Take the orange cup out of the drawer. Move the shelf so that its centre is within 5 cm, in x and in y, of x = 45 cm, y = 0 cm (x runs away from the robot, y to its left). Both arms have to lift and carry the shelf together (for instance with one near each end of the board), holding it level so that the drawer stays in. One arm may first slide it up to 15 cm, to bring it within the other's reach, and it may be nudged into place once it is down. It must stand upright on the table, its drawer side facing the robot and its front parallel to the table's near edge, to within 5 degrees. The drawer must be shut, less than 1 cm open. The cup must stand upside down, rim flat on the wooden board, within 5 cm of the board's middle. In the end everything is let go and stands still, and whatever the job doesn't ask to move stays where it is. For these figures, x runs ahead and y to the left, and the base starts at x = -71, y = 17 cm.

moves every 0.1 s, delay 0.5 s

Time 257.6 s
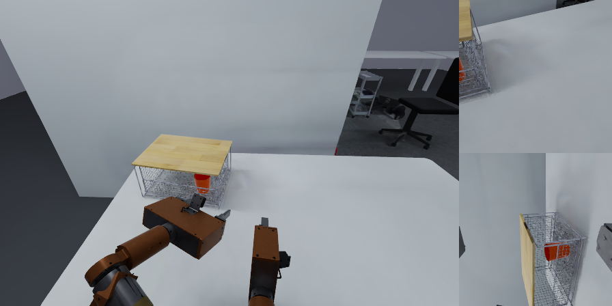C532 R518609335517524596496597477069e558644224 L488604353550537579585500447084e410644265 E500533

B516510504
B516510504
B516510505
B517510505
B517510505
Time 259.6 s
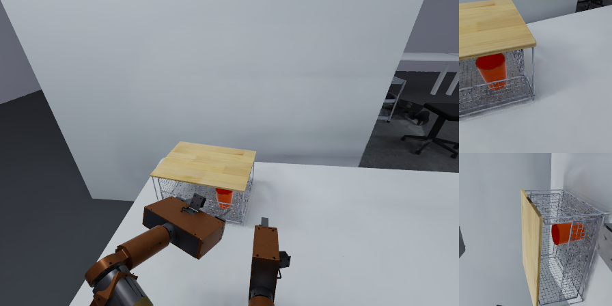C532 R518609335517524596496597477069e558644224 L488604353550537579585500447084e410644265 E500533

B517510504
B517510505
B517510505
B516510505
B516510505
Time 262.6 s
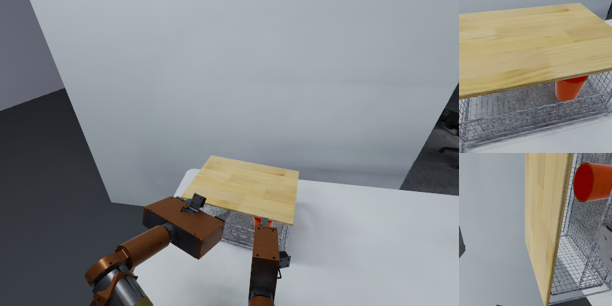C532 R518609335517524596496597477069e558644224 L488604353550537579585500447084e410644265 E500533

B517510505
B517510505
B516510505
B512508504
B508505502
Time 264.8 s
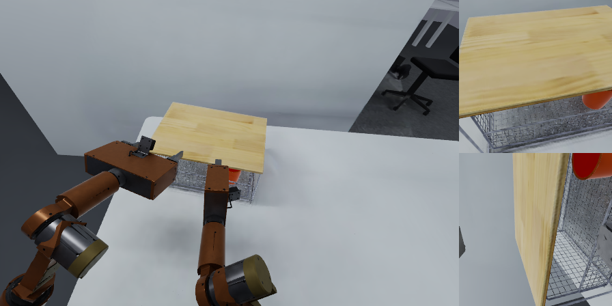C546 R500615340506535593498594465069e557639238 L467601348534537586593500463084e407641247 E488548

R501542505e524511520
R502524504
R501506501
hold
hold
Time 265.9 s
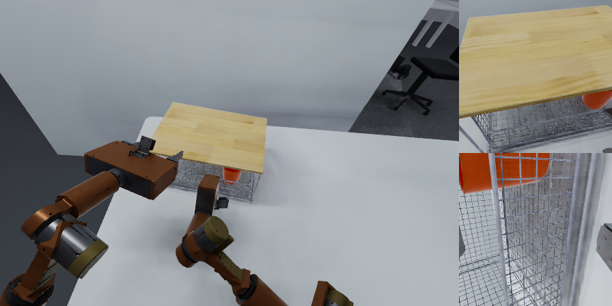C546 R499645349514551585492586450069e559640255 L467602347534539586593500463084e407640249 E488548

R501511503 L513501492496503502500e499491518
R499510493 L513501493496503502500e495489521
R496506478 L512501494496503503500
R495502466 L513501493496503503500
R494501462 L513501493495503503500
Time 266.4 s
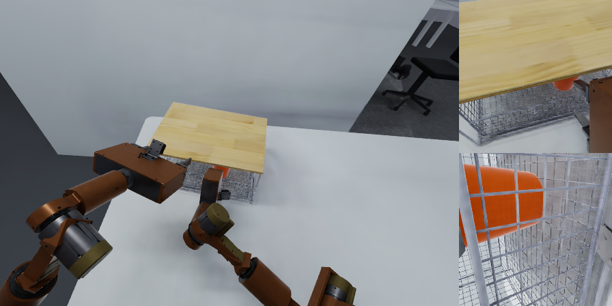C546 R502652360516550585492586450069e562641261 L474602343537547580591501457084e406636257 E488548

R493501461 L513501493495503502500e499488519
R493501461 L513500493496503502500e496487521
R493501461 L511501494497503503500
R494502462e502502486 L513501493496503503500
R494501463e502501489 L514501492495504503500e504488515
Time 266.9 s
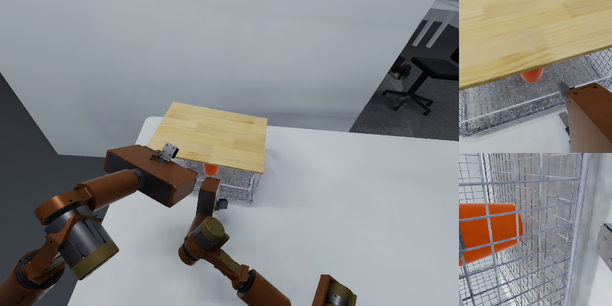C546 R499653349516549586492587452069e562642255 L481603339539555574588502452084e409632264 E488548

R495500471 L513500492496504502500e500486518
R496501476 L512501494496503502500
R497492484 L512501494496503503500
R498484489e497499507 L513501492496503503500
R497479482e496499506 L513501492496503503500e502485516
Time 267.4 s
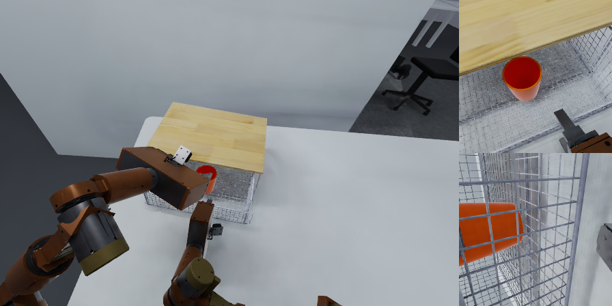C546 R496653329516549586491587452069e561642245 L489603334541563566584501446084e411627271 E488548

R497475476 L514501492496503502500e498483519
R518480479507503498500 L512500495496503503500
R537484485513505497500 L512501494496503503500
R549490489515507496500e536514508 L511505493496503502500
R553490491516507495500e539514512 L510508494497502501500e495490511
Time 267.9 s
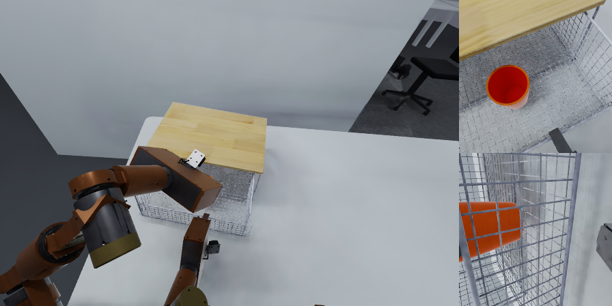C546 R494649319516550585492586450069e562642242 L496605330542570558581501441084e415621277 E488548

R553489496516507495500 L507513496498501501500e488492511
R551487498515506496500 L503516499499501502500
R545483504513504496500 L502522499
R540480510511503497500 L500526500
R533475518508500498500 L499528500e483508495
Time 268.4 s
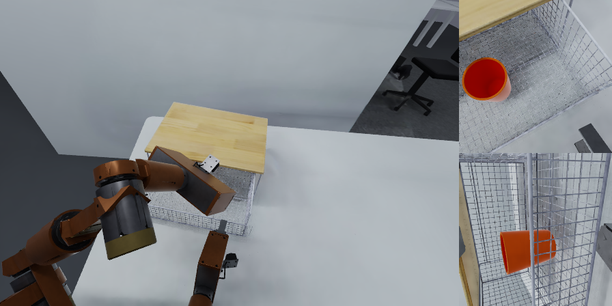C546 R512639310526529592494596471069e572646242 L502607326542575551578500437084e416617281 E488548

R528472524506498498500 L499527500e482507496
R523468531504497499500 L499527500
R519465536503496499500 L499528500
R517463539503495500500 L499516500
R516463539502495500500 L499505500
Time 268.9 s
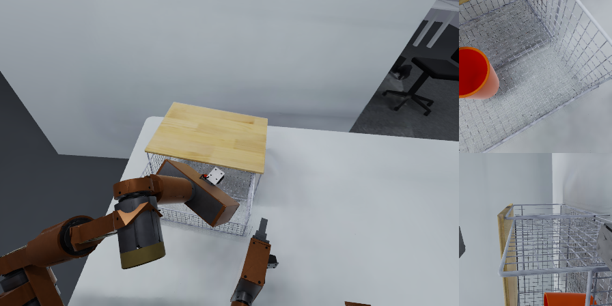C546 R533631312533508594498600492069e588649248 L503616326541576550577500436084e412618281 E488548

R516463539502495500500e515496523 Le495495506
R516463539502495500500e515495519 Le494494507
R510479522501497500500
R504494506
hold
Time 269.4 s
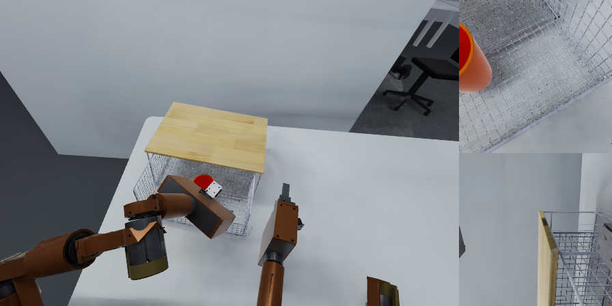C546 R545612332525502597501600498069e600649261 L502628326540577550577501437084e405621278 E488548

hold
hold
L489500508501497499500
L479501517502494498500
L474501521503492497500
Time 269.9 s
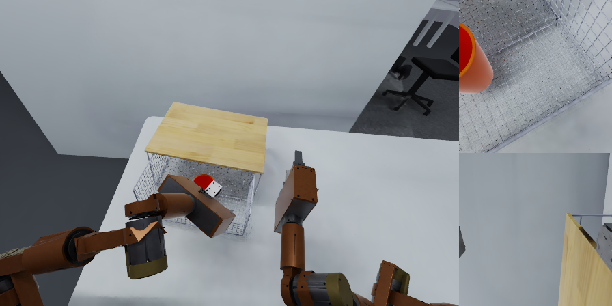C546 R549601342521499598500600500069e604647269 L502628327540577550578501437084e403621279 E488548

L474501520503492497500
L474502520503493498500
L474502520503493498500
L484501511502495499500
L495501502
hold
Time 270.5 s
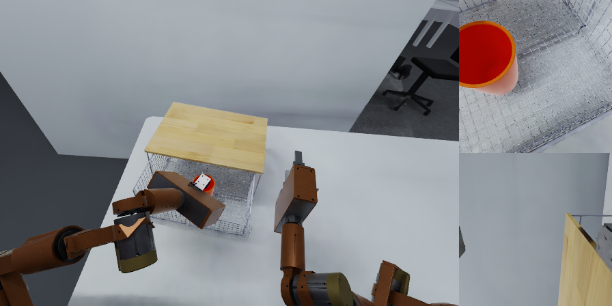C546 R549601342521499598500600500069e604647269 L493628335538573557583500445084e398622278 E488548

hold
hold
L505512506
L510525511
L510526512
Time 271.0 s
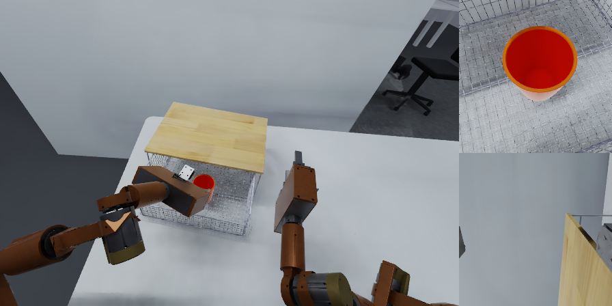C546 R549601342521499598500600500069e604647269 L485629340534571562587501451084e392623276 E488548

L509521512
L507518513
L507517513
L507516512
L507516512
L504509507
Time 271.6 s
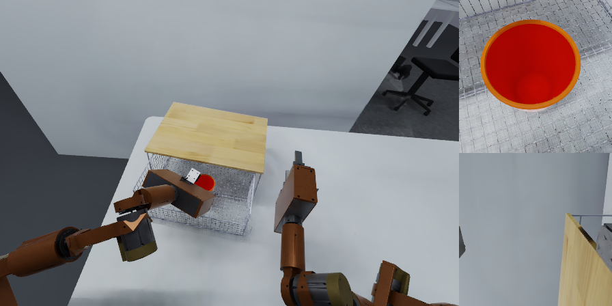C546 R549601342521499598500600500069e604647268 L490637345535570562587500451084e393624275 E488548

L501502502
hold
Le502503497
L500500500500500500493
L501500499500500500493
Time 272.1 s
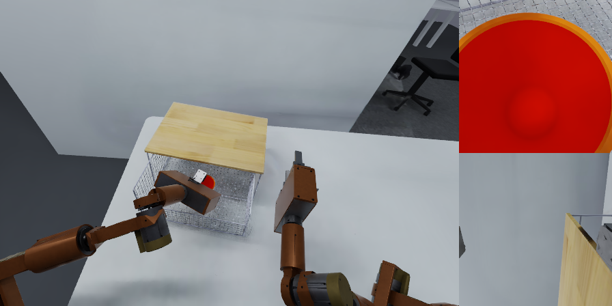C546 R549601342521499598500600500069e604647268 L492646351534571562587500451084e395625275 E488548

L500500500500500500487
L500500500500500500487e497498502
L500500500500500500487
L500501500500500500487
L500500500500500500487
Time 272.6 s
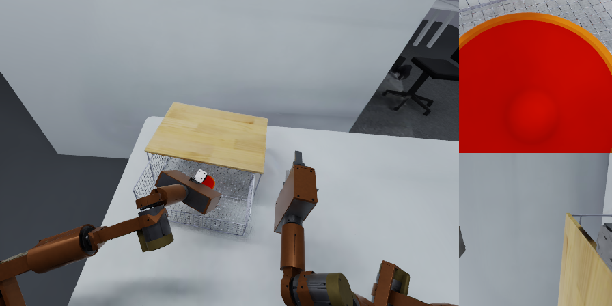C546 R549601342521499598500600500069e604647268 L493645351535571562587500451078e396625275 E488548

L500500500500500500493
L500500500500500500493
L500500500500500500493
hold
hold
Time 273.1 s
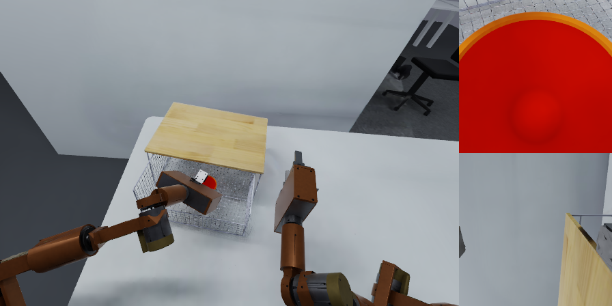C546 R549601342521499598500600500069e604647268 L494645351535571562587500451068e396625275 E488548

hold
R500500500500500500509 L500489497
R500500500500500500509 L499477494
L498466485
Re498502490 L496459477
Re498503488 L497456484499499496490
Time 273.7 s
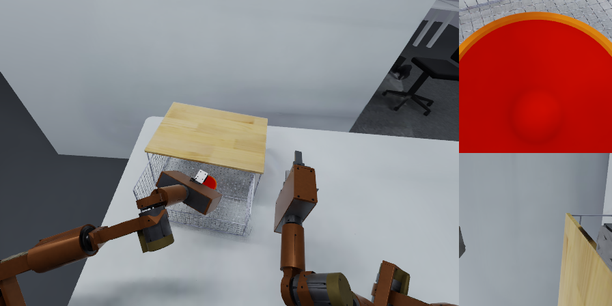C546 R549601342521499598500600500069e604648268 L494645351535571562587500451068e396624275 E488548

L500454494498498492490
L499460499496495483490e506506494
L499468500494492475490e502517482
R499500500 L498474499493491473490
Re497502487 L497472500493492473490
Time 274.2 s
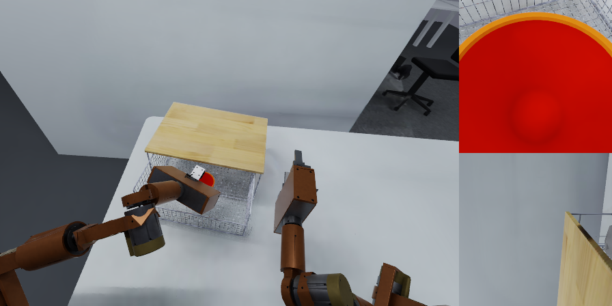C546 R549601342520500598500600500078e604648267 L492628343536571561587498451068e396623277 E488548

R484498501501497502500e489502487 L498472500492492473490
R470497501501495504500 L498473501492492473490
R464496501501494505500 L500475507493492473490
R464495501502493506500 L501478514493491473490
R464495501502493506500 L504483524493491473490
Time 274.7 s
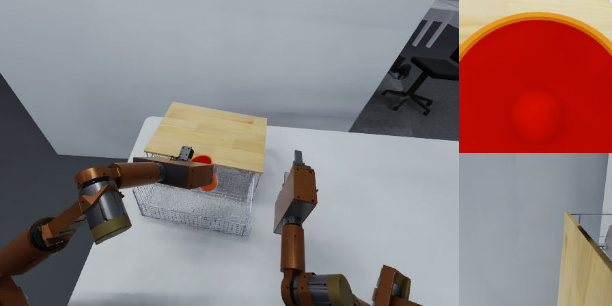C546 R549601342520499598500600501078e602648266 L491610343555558560583457465068e399627272 E488548

R464495501502494505500e478500489 L506487532492491473490e508505490
R464495501502494505500e477500485 L507488536492492473490e507502496
R464496501501494505500 L507488537493492474490
R465496501501494505500 L504493521496495485490
R464495501502494505500 L503498504499499496490e489498506
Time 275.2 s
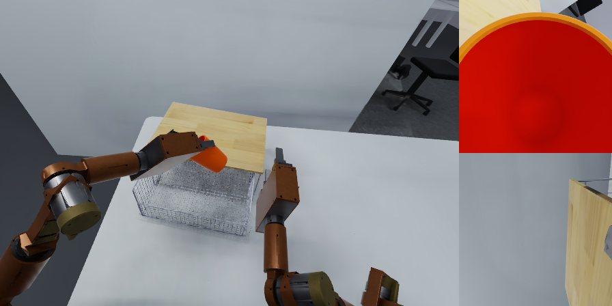C546 R532600343510499599491600502078e594648264 L491596349569534564554417485068e404634261 E488548

R464495501502493505500e480498491 Le478497510
R464494501502493505500e480498487
R480498501500497503500
R494500500
hold
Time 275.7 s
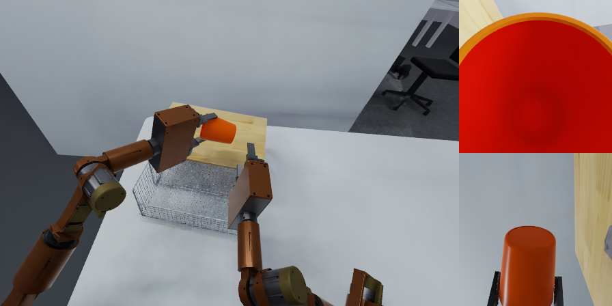C546 R513598343500496600482598504078e584647262 L495593362571517568524403500068e410636258 E488548

hold
hold
hold
hold
hold
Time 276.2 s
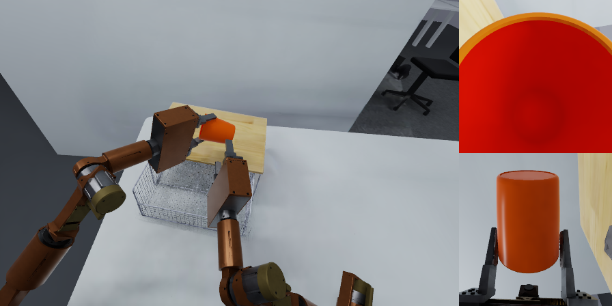C546 R503597344493495600477597504078e578646262 L494593362571517569524403499068e405635260 E488548

hold
R501497513
R503495526
R503495529501500501500
R502496526e497499501
R501497523e494499494
R499499519
R498500519
R498499520
R499499511e494499497
R500499503e495501491
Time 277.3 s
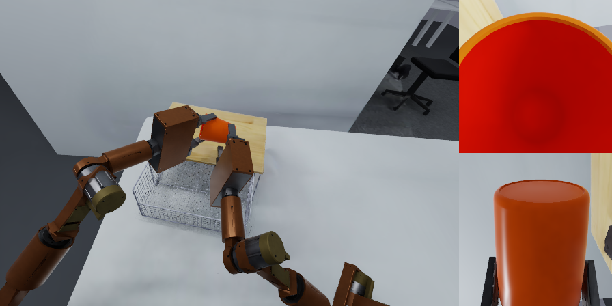C546 R505594356494493600476597505078e578645266 L494593362571517569524403499068e405635260 E488548

hold
hold
hold
R500501500500500500493
R500500500500500500493
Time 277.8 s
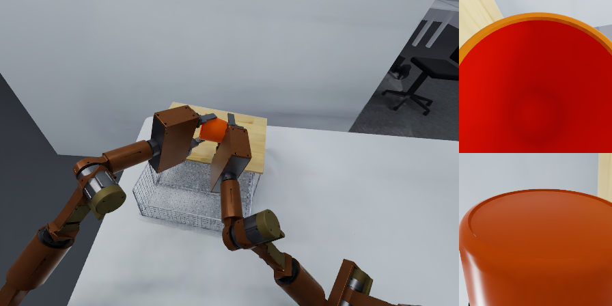C546 R504593364494493600476597505078e575644267 L494593362571517569524403499068e405635260 E488548

R500500500500500500487
R500500500500500500487
R500500500500500500487
R500500500500500500487
R500500500500500500487
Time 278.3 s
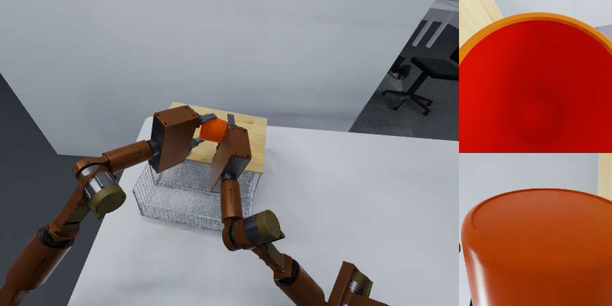C546 R504594364494494600476597505072e575644266 L494593362571517569524403499068e405635260 E488548

R500500500500500500493
R500500500500500500493
R500500500500500500493
hold
hold
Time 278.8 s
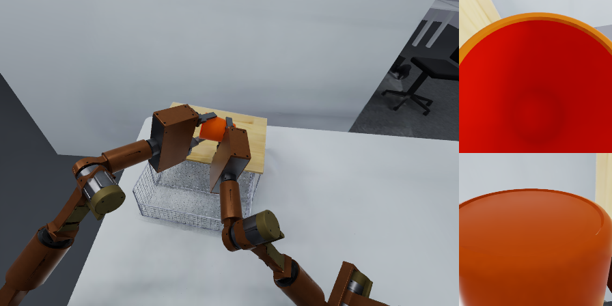C546 R504594364493494600476597504057e575644266 L494592362571516569523403499068e405635260 E488548

hold
L500500500500500500517
L500500500500500500517
L500500500500500500506
hold
hold
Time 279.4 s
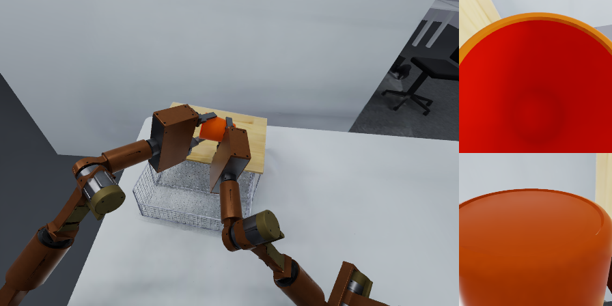C546 R504594364493494600476597504057e575644266 L494592362571516569523403499068e405635260 E488548

hold
L492498493
L484496485
R500500501500500498490 L479497478501499501500
R500500501501499497490e498501493 L477499474e476508485
R497501506503498487490e506501499 L478511465504496504500e480515467
R495503511504496477490 L478522458507492508500
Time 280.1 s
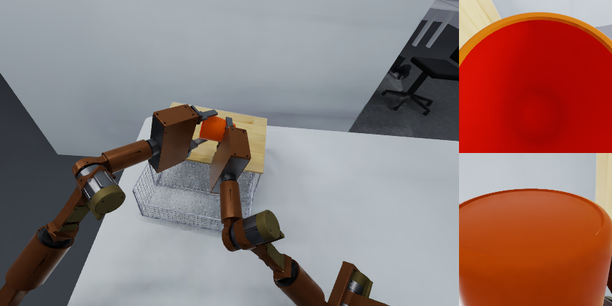C546 R504594364493494600476597504057e575644266 L494592362571517569524403499085e404636259 E488548

R495502513505495474490 L481529453507491509500
R496502513505496474490 L481529453507491509500
R496501514505496475490e512499511 L481530454507491509500e494512424
R495501514506495475490e510499509 L481531455507491510500e492506421
R495503513505496475490 L485536461507493512500
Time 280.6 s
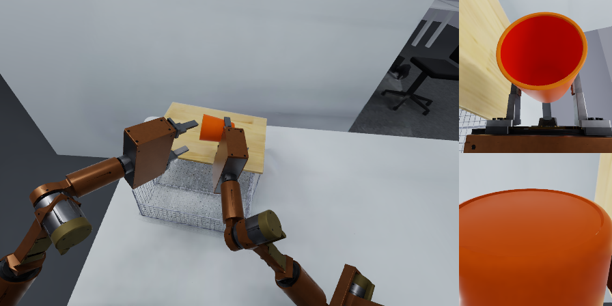C546 R502596366488493599495600506057e577645266 L481595346565516574530405494085e396641243 E488548

R495503513505496474490 L487541468506495515500
R495500513505495475490 L491547479506497518500
R496501514505496475490e509496515 L495552487506499520500
R496501514506496474490e505496510 L498556493505500522500
R495502512505495475490 L499558496505500524500
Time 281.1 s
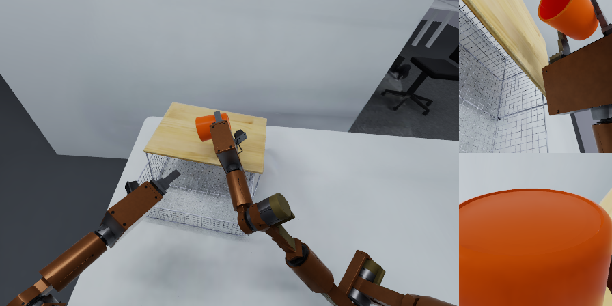C546 R501597373477493597541590517057e585644276 L471609323549514586549414486085e394648208 E488548

R495502513505495475490 L499558498505501524500e496497490
R495501514506496475490e505491520 L499558498505501524500e499498493
R496500514506496474490e500493513 L499533499503500514500
R495502512504496475490 L500509499500500503500
R496503513504496477490
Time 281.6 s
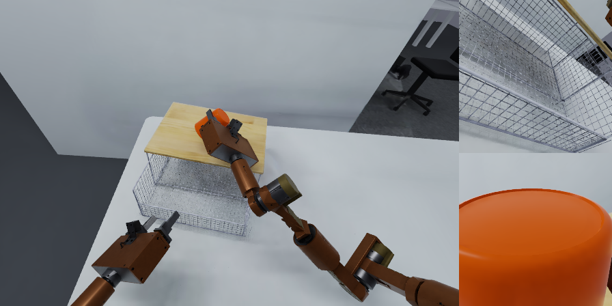C546 R497598379465499594576558529057e592641287 L469637316540521589578441479085e390645188 E488548

R496503513505496478490e499493512
R499509509504498485490e493505491 Le491501507
R497516503501499494490 Le490501508
R499519501500499497490
R500515500e494511478
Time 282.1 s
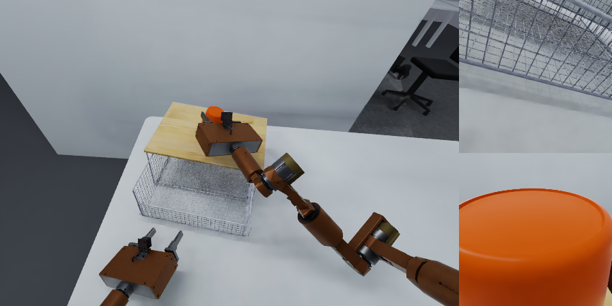C546 R495599386458508591590516540057e595636297 L468652316536526590588460477085e390645185 E488548

R501511500e489513474
R500510499
R500505500
R500502500e497502495 Le494501505
Re497502496 Le495500504
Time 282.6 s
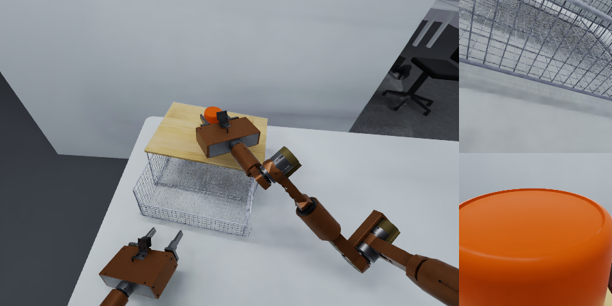C546 R494605389457510590590500543057e595636297 L468653316536526590588459477085e388645187 E488548

hold
hold
hold
R500501500500500500528 L502500511
R500501500500500500528 L504500522
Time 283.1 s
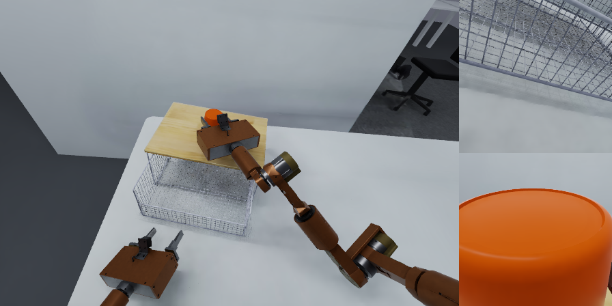C546 R494605389457509590590501543057e592639291 L469652316536526590588459477085e387645188 E488548

R500500500500500500513 L505499528
Re489505486 L505499528
R506498488e491509476 L505499532
R511498475 L506499537
R516498473499500501500 L506498539
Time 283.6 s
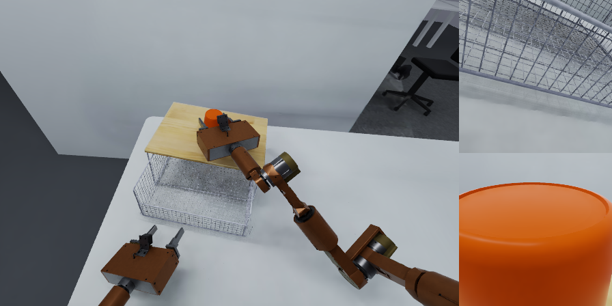C546 R494606389458510590590501543085e592640289 L470651320536525590588459476085e388646193 E488548

R518497474499500502500 L506498538
R525498479496500509500e511511467 L506498538
R531498484493500515500e515511464 L506498539
R537500488491499520500 L505498531
R540499491490499523500 L504498523
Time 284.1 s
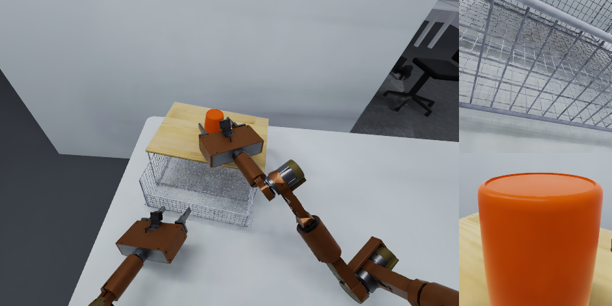C546 R497606382457511590590501543085e592642282 L472652335536525590588459476085e390648208 E488548

R543500493489500523500 L503499518e498496522
R542499492490499523500 L502499516e496496521
R542499492490499523500 L502498513
R543499492490500523500e525500465 L502499509
R541501494489500523500e522499465 L494495497
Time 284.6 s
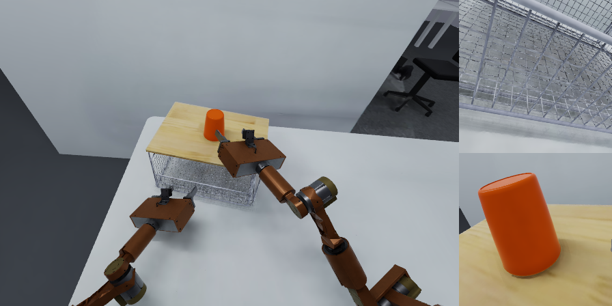C546 R514605372453509588584534542085e604647266 L475652354536525590588459476085e394647226 E488548

R539503495489500523500 L486491486
R532508498488500523500 L475485476
R526513502488499522500 L467482470499501498500
R519520506487499521500 L464481480497502491500
R515525509486499521500 L463480492495504486500
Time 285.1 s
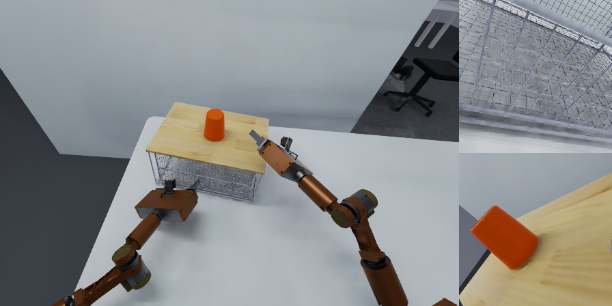C546 R534604367448504585558575532085e620647253 L476651359536525590588459476085e391646230 E488548

R511527510486499522500 L463478504493505481500
R510527511486499522500e512496498 L462477511492506477500
R508515508492500512500e505498499 L462477513492506476500
R506503504 L462476513492506477500
R504499502 L466477517492506478500
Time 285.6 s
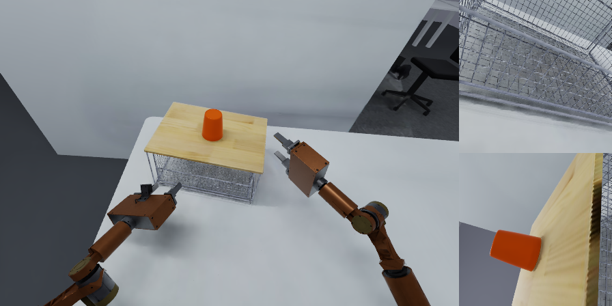C546 R544612367444501583519597512085e630644244 L460642348542525587582448475085e373644226 E488548

R504499502 L469479520492507478500
R504499502 L480482527491507480500
R504499502 L489483534491508482500
R503500501 L501484542491509484500
L507487549491509486500
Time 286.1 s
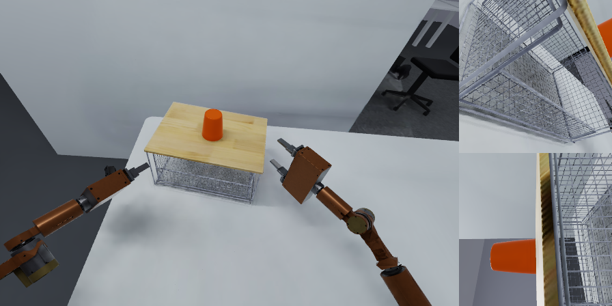C546 R546619370442501582500600499085e634643244 L443630354560516579551417478085e348633232 E488548

L512486552491510486500
L514486553492510486500e520448571
L509489532496506492500e515470542
L502492511
hold
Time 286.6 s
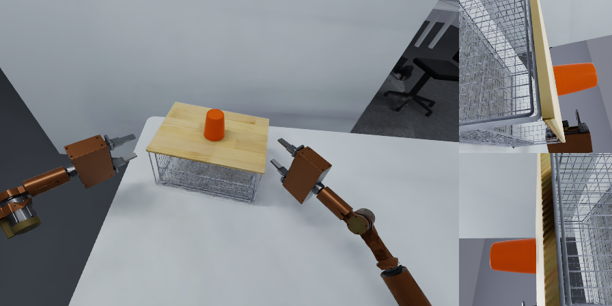C546 R547619370443501582500600499085e634643243 L438621374576505565513401492085e333610257 E488548

hold
hold
hold
R493502508500500500460 L506506506500500501460
R487504516500500500460 L513511512500500501460
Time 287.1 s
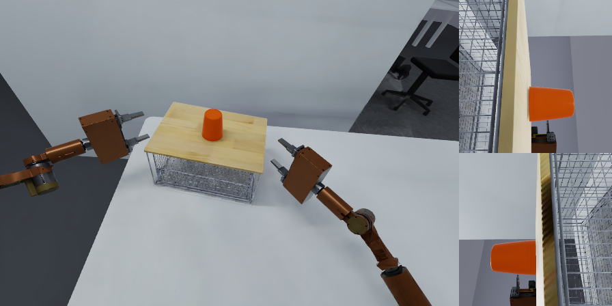C546 R547619370443501582500600499085e634643243 L442617387582499558500400499085e337595277 E488548

R486503518501500500477 L515511513500500500478
R488503517501500500493 L515508512500500500493
R490502514 L514505510
R490501512 L513502509
R491501512 L512501509
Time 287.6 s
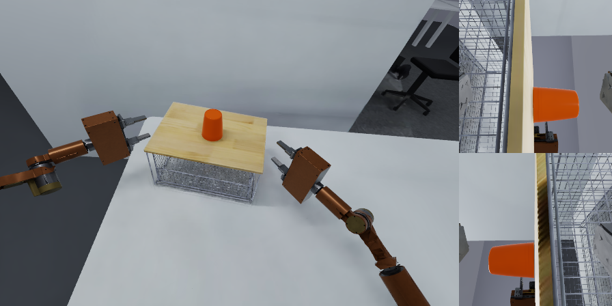C546 R545620373443501582500600499049e632644245 L444620389582500558501400499049e340596279 E488548

R491501512 L512501509
R495500507 L507500505
R498500502 L503500501
hold
hold
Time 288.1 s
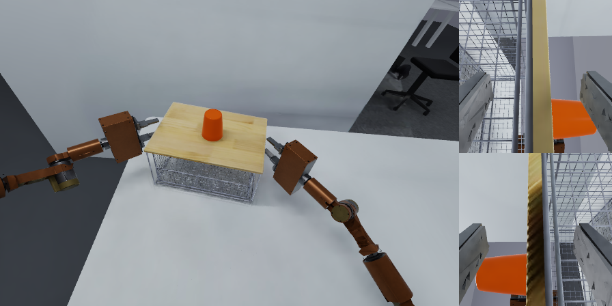C546 R540622380443501582500600500044e628645252 L451623395582500558501400499043e348598284 E488548

hold
R500500500500500500460 L499500500500500500460
R500500500500500500460 L500500500500500500460
R500500500500500500477 L500500500500500500477
R500500500500500500492 L500501500500500500492
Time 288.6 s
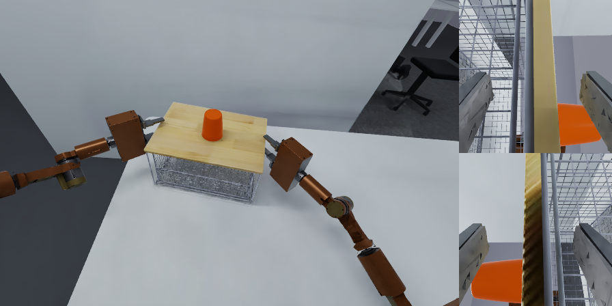C546 R539622382443500582500600500043e626645255 L454623396582500557501400499043e351598285 E488548

R500500500500500500492 L500500500500500500492
R500500500500500500492 L500500500500500500492
hold
hold
hold
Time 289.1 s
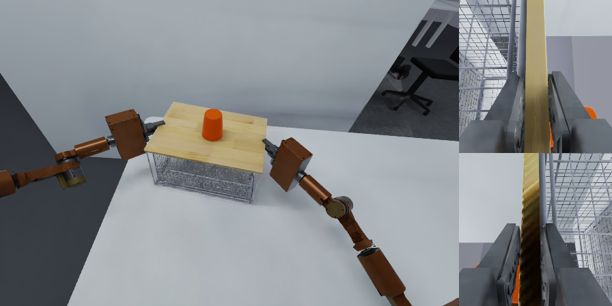C546 R539622382443500582500600500009e625646255 L454622396582500557500400500009e351597286 E488548

hold
R500494500 L500493500
R500487500 L500487500
R500479500 L499480501
R500473500 L499474500
R501470501 L500471500502499501492
R503472503501499500492 L502472500
R510479506501496500492 L509479498501497501492
R515485510501495500492 L514485496501495501492
R521492514501494499492e545483526 L518493494501494500492
R524496516501493499492 L522498493502493500492
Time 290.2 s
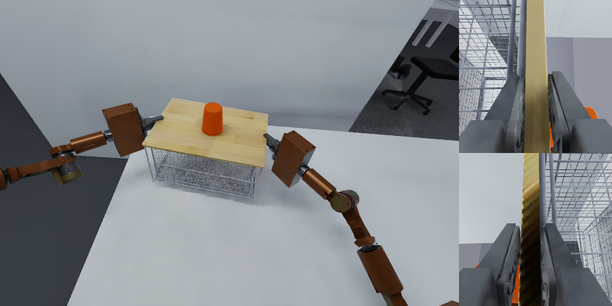C546 R538614382443503582501600497009e623646257 L454614395582501558500400502009e348596285 E488548

R526498517501492499492 L523500492501492500492
R525498517501492500492 L524501492501492500492
R525498517501493500492e538473520 L524501492501492500492
R525498517500493500492e518485513 L525500492500493500492
R524497517500493500492 L526499492501493501492
